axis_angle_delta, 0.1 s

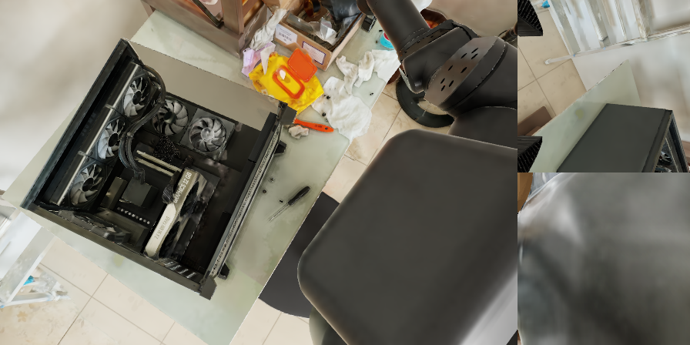R 226 -694 27, -5 -9 -99, -5 -99 10, 10. L 268 546 265, 71 -41 -58, -50 -87 0, 105. Camera 168 48 897, 11 -17 -98, -84 -54 0

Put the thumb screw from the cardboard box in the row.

right position: 0.0 -0.1 1.8; rotation: -0.94 0.14 0.32 0.6; gripper: 0.0
